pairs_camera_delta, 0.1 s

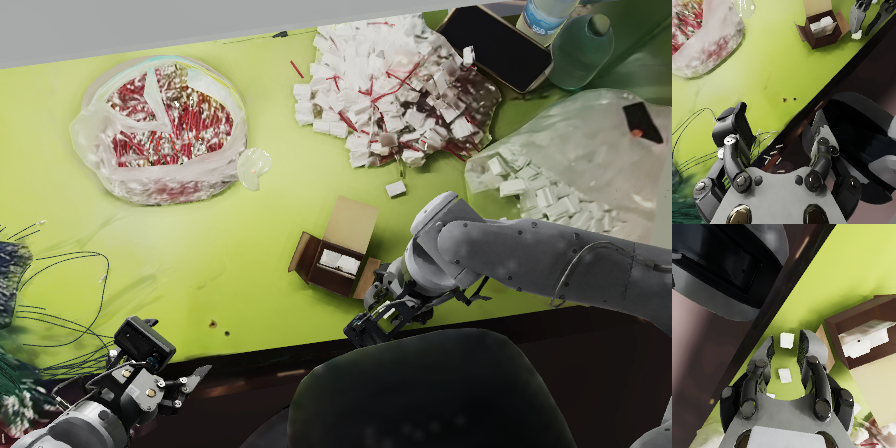R 74 123 1257, -30 44 85, -69 -71 12, 32. L -210 166 1165, 46 -51 73, 80 59 -9, 82. Camera 1277, 0 -16 -99

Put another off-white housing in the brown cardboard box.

R: position x=-1 y=+0 z=+0 rotation rx=+0.1 ry=+0.0 rz=+0.1 grip=-32 | L: position x=+0 y=+0 z=+0 grip=-1
